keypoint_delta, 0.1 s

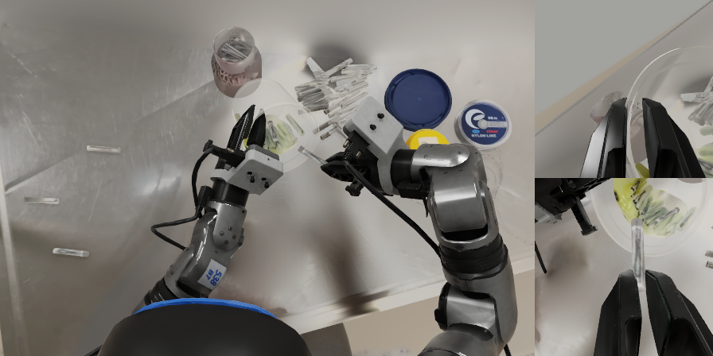R 85 574 175, -71 66 25, 55 29 79, 7. L -16 561 243, 29 -4 96, 83 51 -23, 10. Camera 700, 0 96 26, 100 0 0

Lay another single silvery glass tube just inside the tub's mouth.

R466509527499499485488497475 L500500500492495502508505498
